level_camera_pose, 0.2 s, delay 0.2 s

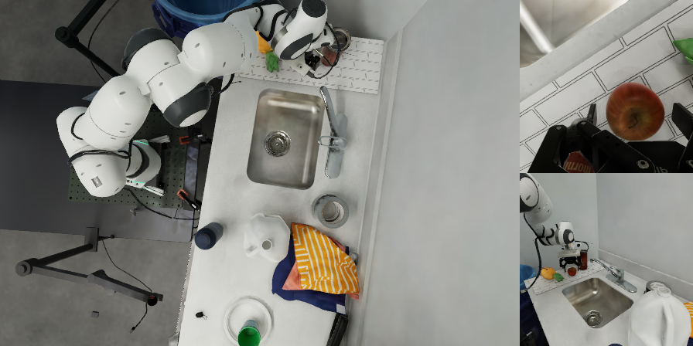R 138 1098 491, 0 100 0, -78 0 63, 87. Camera 1131, -1 100 6, 100 1 0
R534775373500600500422500563087

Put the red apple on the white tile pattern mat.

R534763373500600500422500563088
